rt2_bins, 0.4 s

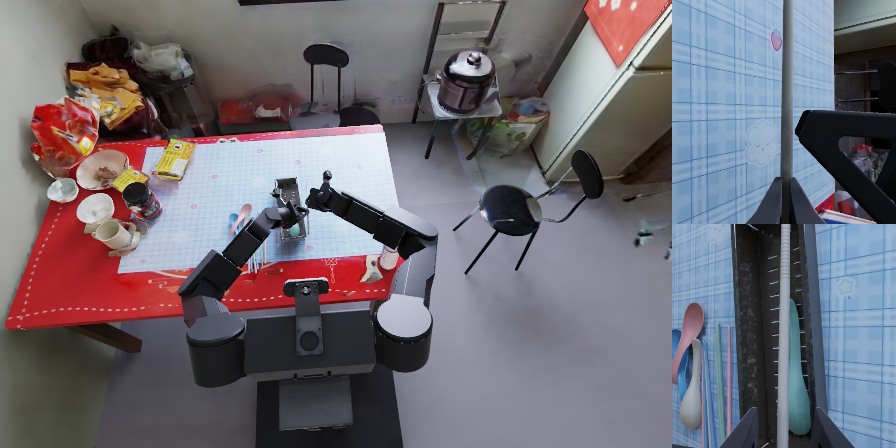R 569 -4 135, 43 52 -74, 0 -82 -58, 27. L 537 15 124, 42 -75 -51, -2 -57 82, 3. Camera -181 -47 1259, 50 -3 -87, -8 -100 -1

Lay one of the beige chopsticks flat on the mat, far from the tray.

0 132 133 121 128 128 128 184 128 128 128 128 128 128 255
